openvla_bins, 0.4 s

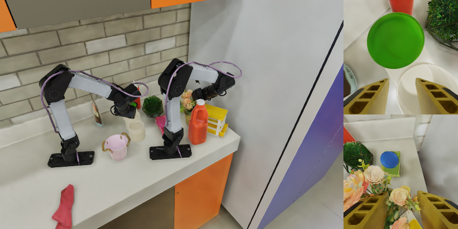R 144 -100 1220, -38 9 92, 87 -30 39, 45. L -238 2 1224, -1 33 95, 98 17 -5, 42. Camera 848, 1 -78 -63

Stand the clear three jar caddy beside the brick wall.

128 128 128 128 128 128 123 129 128 128 128 129 128 112
